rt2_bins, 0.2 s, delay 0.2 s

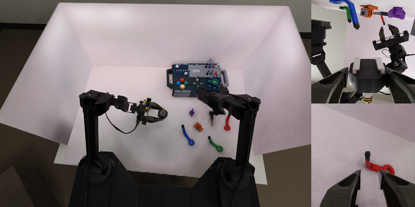R 340 -343 64, -29 -77 -56, -89 0 45, 25. L 289 21 125, -13 -99 -11, 98 -12 -13, 51. Camera -13 37 922, 42 2 -91, 4 -100 -1

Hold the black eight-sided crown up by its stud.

0 128 128 128 128 128 128 159 127 122 131 128 127 128 106
